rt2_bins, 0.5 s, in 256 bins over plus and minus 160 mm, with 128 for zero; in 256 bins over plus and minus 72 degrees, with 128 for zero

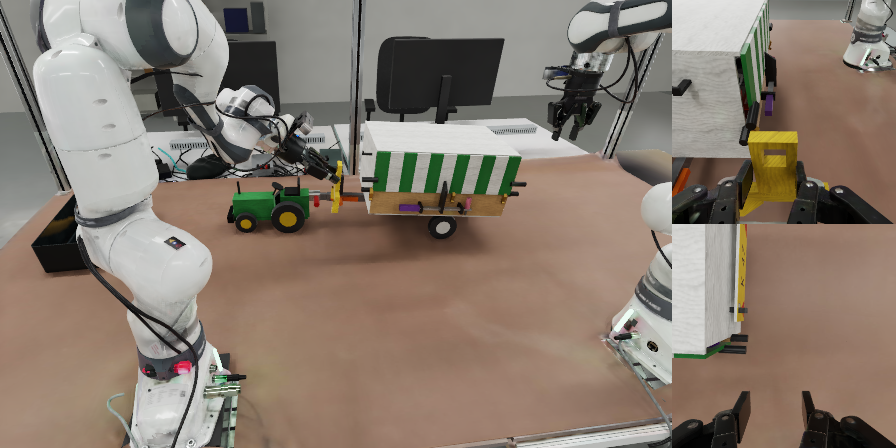R 399 -472 364, 0 0 -100, 3 -100 0, 46. L 425 163 265, -9 -81 -57, -100 8 5, 38. Camera -546 287 723, 84 -11 -53, -13 -99 1

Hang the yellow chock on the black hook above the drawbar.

0 128 128 128 128 128 128 117 176 114 128 128 128 128 255
